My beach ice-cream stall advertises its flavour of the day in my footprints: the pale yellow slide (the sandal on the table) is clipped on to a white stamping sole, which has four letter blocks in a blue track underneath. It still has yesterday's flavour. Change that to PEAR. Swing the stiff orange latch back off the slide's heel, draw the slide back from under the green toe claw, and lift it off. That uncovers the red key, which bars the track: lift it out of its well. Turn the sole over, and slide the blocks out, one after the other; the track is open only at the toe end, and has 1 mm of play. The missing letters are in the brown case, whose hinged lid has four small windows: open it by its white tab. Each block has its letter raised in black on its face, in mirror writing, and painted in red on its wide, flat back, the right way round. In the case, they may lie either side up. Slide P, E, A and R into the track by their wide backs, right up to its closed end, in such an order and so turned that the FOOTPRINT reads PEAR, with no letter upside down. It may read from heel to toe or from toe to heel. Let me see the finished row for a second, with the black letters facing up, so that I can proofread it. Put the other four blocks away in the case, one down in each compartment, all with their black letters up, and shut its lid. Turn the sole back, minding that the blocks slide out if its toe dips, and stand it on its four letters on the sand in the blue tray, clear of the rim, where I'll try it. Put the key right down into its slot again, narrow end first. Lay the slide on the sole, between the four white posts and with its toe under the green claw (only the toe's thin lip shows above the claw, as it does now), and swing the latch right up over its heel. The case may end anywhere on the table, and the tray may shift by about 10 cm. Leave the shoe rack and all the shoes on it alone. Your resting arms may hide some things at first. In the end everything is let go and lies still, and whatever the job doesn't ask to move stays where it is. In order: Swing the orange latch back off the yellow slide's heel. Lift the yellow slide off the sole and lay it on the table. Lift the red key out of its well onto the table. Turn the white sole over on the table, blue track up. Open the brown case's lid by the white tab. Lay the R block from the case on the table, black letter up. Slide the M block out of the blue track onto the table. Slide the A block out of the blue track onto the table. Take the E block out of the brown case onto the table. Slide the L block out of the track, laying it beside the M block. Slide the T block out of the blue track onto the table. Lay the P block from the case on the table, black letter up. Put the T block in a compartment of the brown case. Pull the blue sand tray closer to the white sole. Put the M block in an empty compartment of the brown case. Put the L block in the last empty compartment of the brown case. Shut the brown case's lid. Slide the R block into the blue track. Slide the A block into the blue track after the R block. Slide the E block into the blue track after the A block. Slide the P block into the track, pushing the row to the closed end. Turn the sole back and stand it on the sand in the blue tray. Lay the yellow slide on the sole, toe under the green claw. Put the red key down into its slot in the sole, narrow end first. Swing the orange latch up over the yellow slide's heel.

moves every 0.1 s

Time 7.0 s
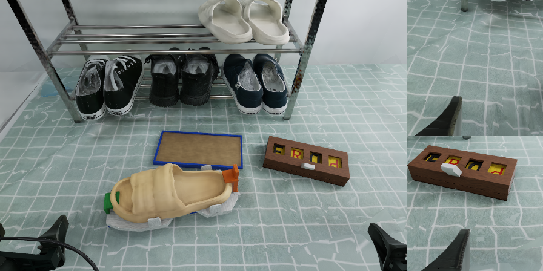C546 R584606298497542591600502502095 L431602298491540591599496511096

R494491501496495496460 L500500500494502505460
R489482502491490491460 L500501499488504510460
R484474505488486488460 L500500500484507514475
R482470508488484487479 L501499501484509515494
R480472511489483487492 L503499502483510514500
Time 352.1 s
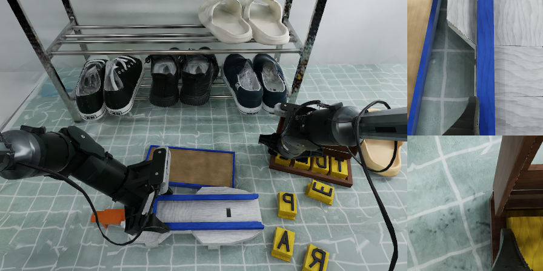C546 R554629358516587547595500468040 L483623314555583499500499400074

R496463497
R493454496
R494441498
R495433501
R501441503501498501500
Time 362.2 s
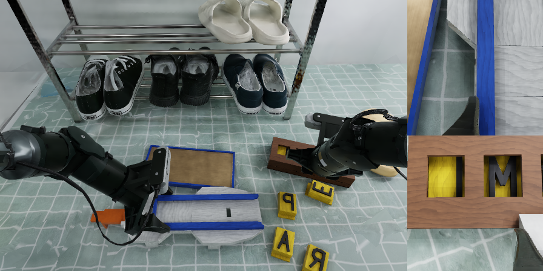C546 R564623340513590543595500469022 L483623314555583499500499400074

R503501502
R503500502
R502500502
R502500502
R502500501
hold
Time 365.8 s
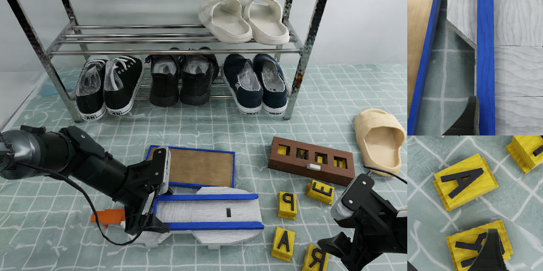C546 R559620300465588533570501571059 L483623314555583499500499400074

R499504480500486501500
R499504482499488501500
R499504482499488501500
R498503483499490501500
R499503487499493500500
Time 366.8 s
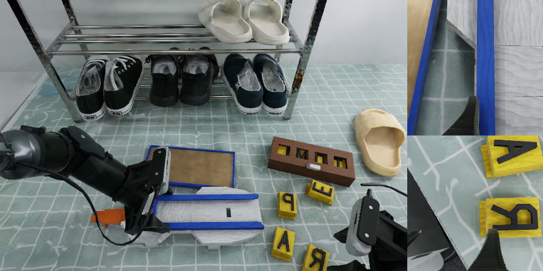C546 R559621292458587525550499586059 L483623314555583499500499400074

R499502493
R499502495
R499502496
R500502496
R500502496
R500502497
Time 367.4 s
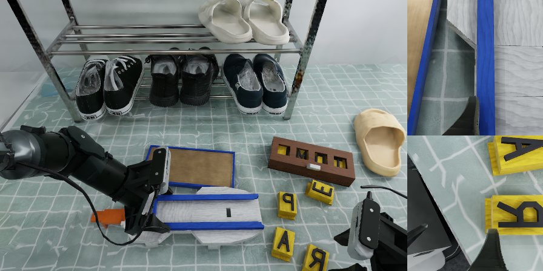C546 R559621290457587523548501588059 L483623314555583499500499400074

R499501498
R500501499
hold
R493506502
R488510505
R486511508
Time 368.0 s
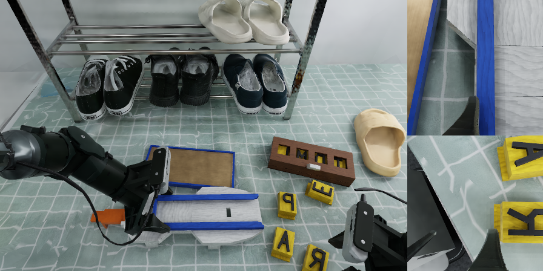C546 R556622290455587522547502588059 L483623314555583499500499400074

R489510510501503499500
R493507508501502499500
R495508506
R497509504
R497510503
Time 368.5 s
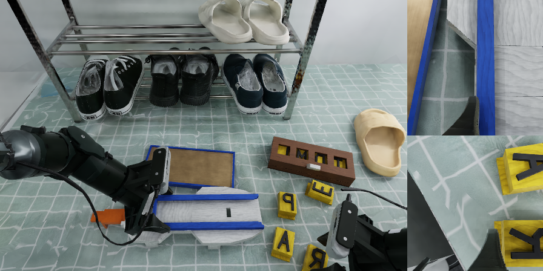C546 R552625292455586523549502587059 L483623314555583499500499400074

R499507503
R500507503
R501508503
R501509502
R501506502
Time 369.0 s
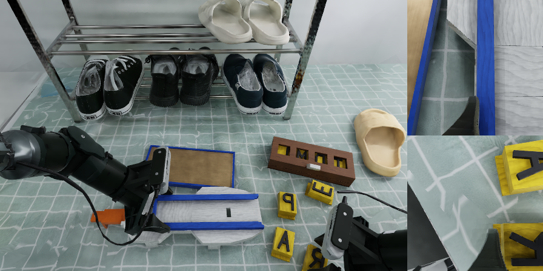C546 R552628293455586524549502587059 L483623314555583499500499400074

R501504502
R501503501
R501502501
R501502501
R502502501
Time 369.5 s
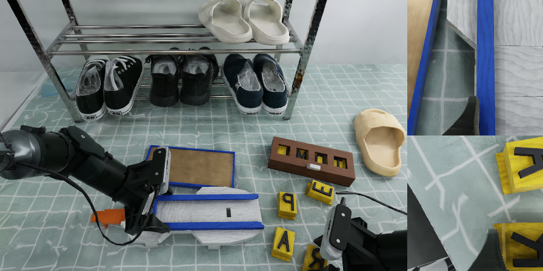C546 R552629293456587523549502587059 L483623314555583499500499400074

R502502501
hold
hold
hold
hold
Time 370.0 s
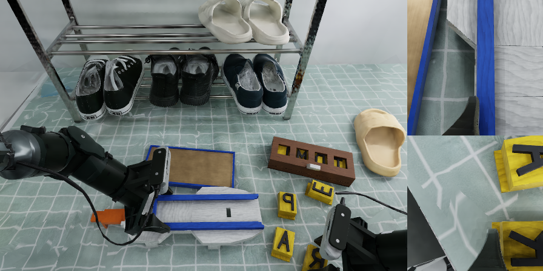C546 R553629293457587523549501587059 L483623314555583499500499400074

R500500500500500500460
R500500500500500500460
R500500500500500500460
R500500500500500500460
R500500500500500500460
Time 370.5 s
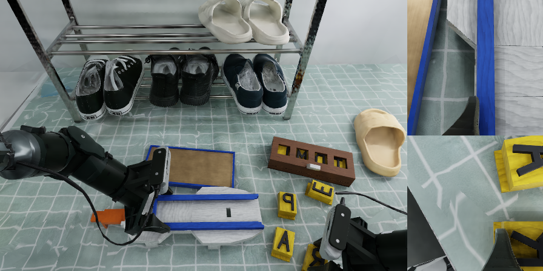C546 R553629293457587523549501587047 L483623314555583499500499400074

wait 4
R499480501501499500490
R499460503501498500490
R494463509500491500490
R491477513499484499490
R489489517499480500490
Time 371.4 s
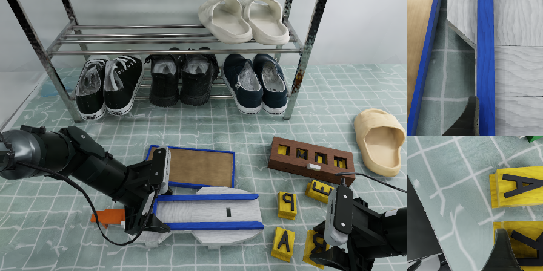C546 R551619296455587519538500592047 L483623314555583499500499400074

R488495519499479500490
R488496519499478500490
R487496519500477501490
R487495519500477501490
R488496518500477500490
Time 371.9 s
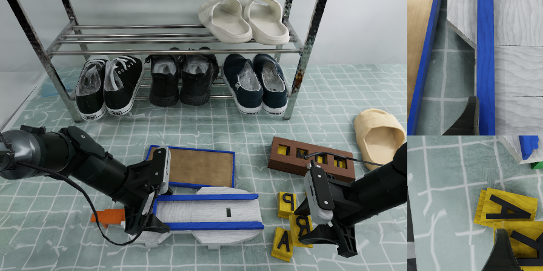C546 R546620305452588503509502600047 L483623314555583499500499400074

R489496518500478500490
R489496516499478500490
R492496510499484500490
R492496507499486500490
R493496506499487500490
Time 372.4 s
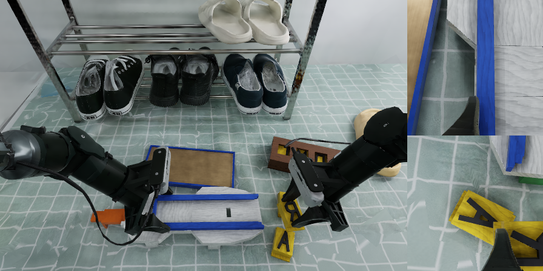C546 R543619311453588491486502599047 L483623314555583499500499400074

R493496507499487501490
R493496506500488501490
R495496503500492501490
R494497501500495501490
R492497499500496502490
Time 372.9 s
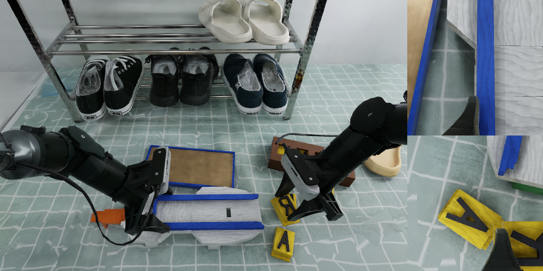C546 R541620314454588486475502597047 L483623314555583499500499400074

R490498499500496503490
R491497500500497503490
R493496501500498503490
R495495501
R495495500
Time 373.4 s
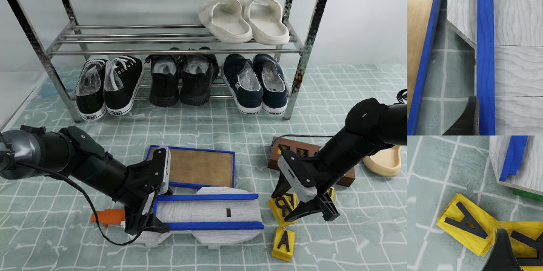C546 R539620314453587485472501596047 L483623314555583499500499400074

R496495500
R496495500
R497496500
R498497499
R499498499
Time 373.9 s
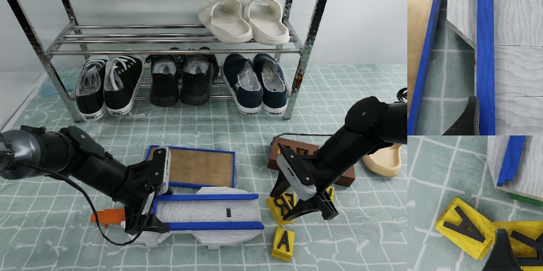C546 R538619314452586485472501596047 L483623314555583499500499400074

hold
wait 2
R500497499
R500494497501500499490
R497495498
R494497499
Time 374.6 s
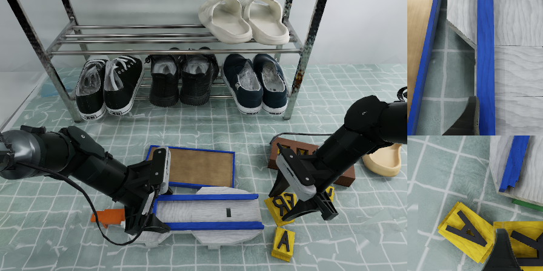C546 R537618313452586484471501596047 L483623314555583499500499400074

R493500500
R493500501
R494501502
R494503503
R495504504
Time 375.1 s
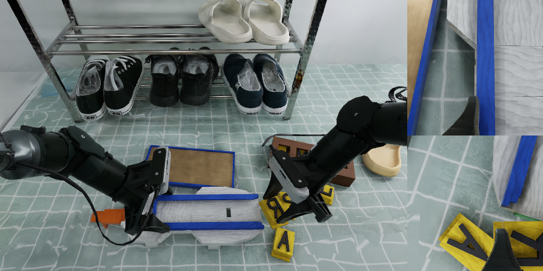C546 R534618312452586483469501595047 L483623314555583499500499400074

R496506504
R498505505
R498504505
R499503506
R499503507
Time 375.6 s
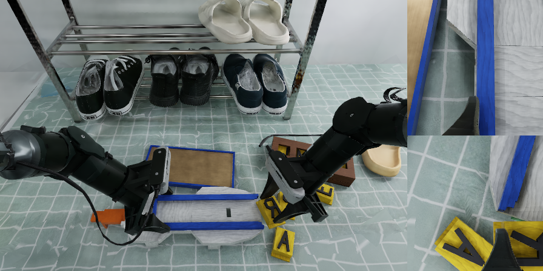C546 R533619312452586484469501595047 L483623314555583499500499400074

R498502508
R498502509
R498502508
R498502507
R498501507500503499490
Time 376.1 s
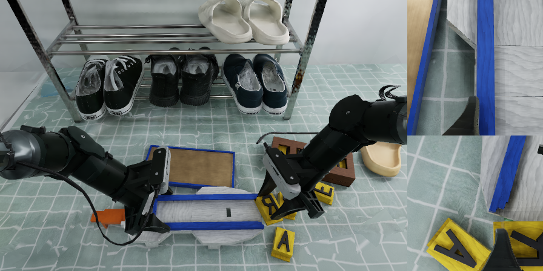C546 R532619314452586484470501595047 L483623314555583499500499400074

R498500506500503500490
R499500505
R499500504
R499500504
R499500504
R499500504
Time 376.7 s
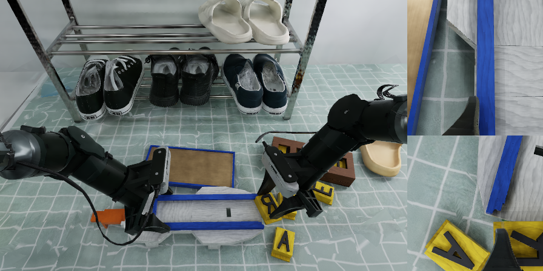C546 R532619315452586484471502596047 L483623314555583499500499400074

R500500504
R500500504
R499501503
R499501503
R499500502
hold
R499500502501503499490
R498499502501506499490
R497499502501508499490
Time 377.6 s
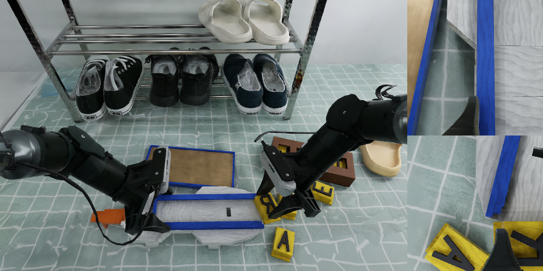C546 R531619315452587484475503597047 L483623314555583499500499400074

R497500502502509499490
R495500502502511500490
R494500501502513500490
R492500500502514500490
R490500500503514500490
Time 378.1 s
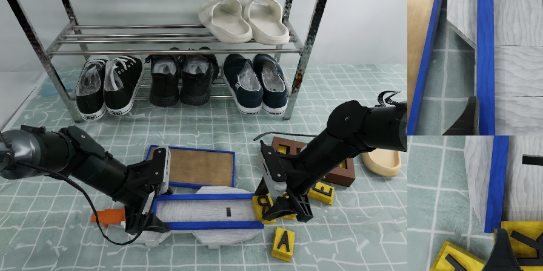C546 R529619314452587492489503599047 L483623314555583499500499400074

R487499499503512500490
R483499499501511501490
R483499499501507500490
R486500499501503500490
R489500499
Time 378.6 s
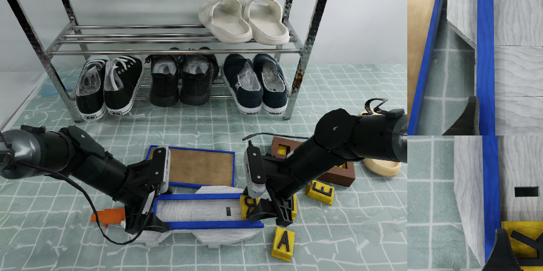C546 R522619314451587499500502600047 L483623314555583500501499400074

R493500499
R494500499
R494500499
R493500500
R492500500
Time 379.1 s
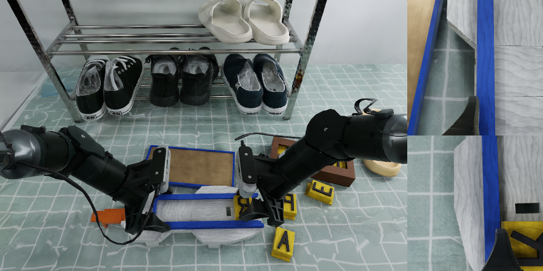C546 R519619314450587498500502600047 L483623314555583500501499400074

R494500500
R497500500
hold
hold
hold
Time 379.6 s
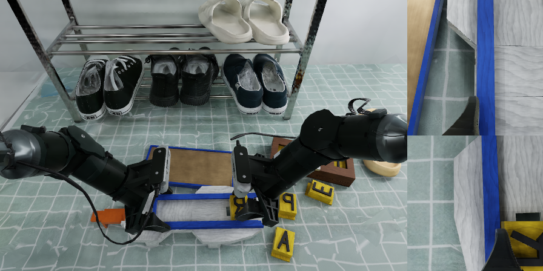C546 R517619314450587498501502600047 L483623314555583500501499400074

R502500500
R502500500
hold
hold
hold
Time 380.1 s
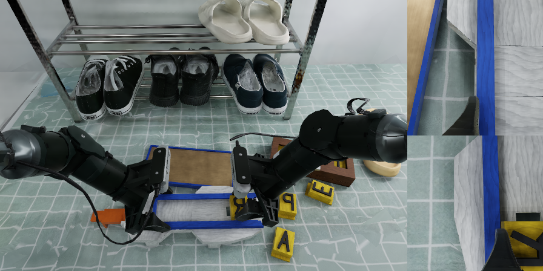C546 R517619314451587498500502600047 L483623314555583500501499400074

hold
hold
R501500499500500500514
R501500499500500500513
R501500499500500500511
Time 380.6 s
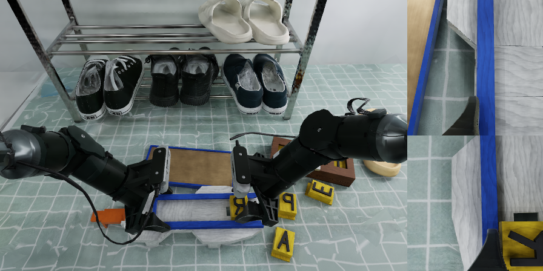C546 R517619315451587499500501600059 L483623314555583500501499400074

R501500497
R501501497
R501501497
R501502497
R501502498
R502489498
R503477499500501500500
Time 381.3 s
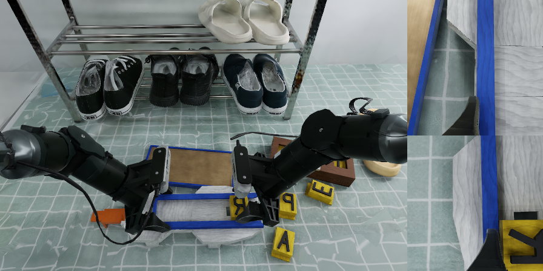C546 R517618314451587500500500600059 L483623314555583500501499400074

R511476496499504500500
R518481494499506500500
R529490490499510501500
R537498485498512501500
R532501488498511501500
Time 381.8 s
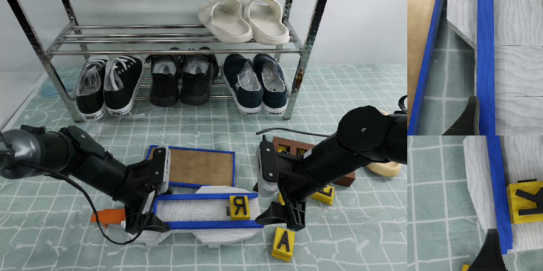C546 R527612310451587504510501599059 L483623314555583500501499400074

R529506488499512501500
R528511488500512501500
R528514488500512501500
R519510493501509501500
R514508495501507501500
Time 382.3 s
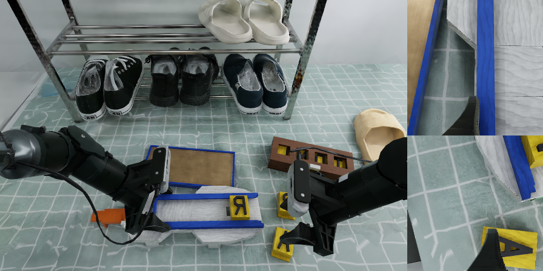C546 R538616304452587510524502597059 L483623314555583500501499400074

R512508495501506501500
R512509495501506501500
R511508496501505501500
R509506498501505500500
R507505498501504500500
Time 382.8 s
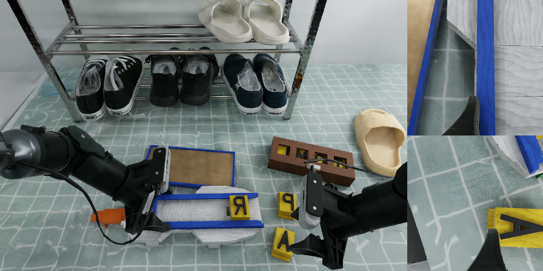C546 R543619301453587514530501595059 L483623314555583500501499400074

R506505498500504500500
R506505498500504501500
R506504499500503501500
R505503500
R503502501
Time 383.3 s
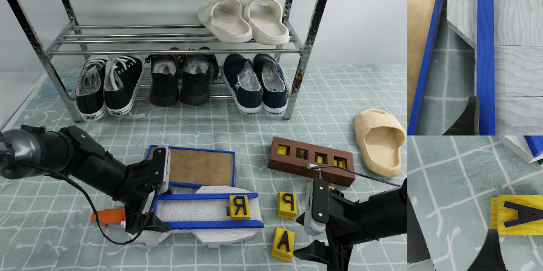C546 R545621299453587515533502594059 L483623314555583500501499400074

R501500501
R501500502
R501500502
hold
hold
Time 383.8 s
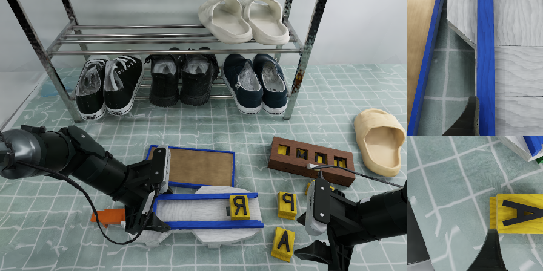C546 R545621299453587515534502594059 L483623314555583500501499400074

hold
hold
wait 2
R492505502500501500500
R486509504
R484511505
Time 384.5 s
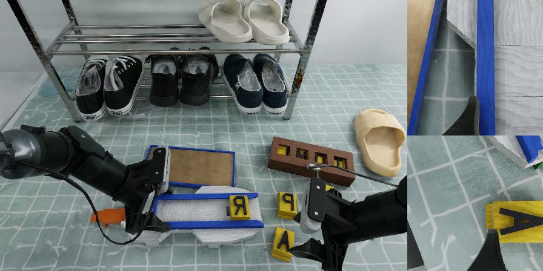C546 R544622301453587517535501594059 L483623314555583500501499400074

R485511504
R489507503
R492506502
R493507502
R494508501
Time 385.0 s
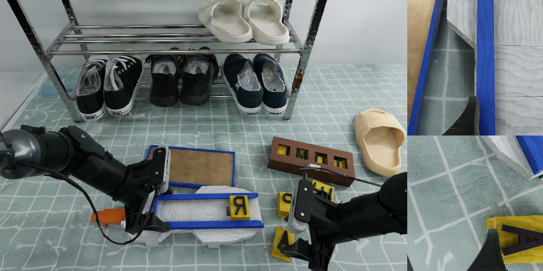C546 R540626302454587518537501593059 L483623314555583500501499400074

R495507500
R496508499
R498510497
R498510497
R498507497
